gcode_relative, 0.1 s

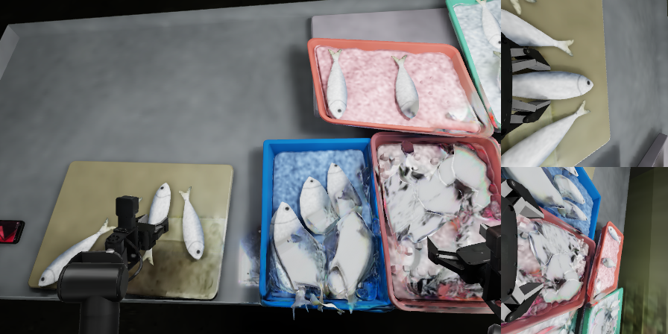R 363 -338 178, 80 18 -57, 24 -97 4, 107. L 418 403 35, 64 -7 -76, -11 -99 0, 56. Camera 149 6 959, 43 12 -90, 5 -99 -11

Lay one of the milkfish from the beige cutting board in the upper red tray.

T1 G91 G1 X3.1 Y15.7 Z7.4 A-1.3 B-0.6 C3.4 S78.4
T2 G91 G1 X0.8 Y0.3 Z2.7 A0.1 B-0.1 C0.0 S68.9
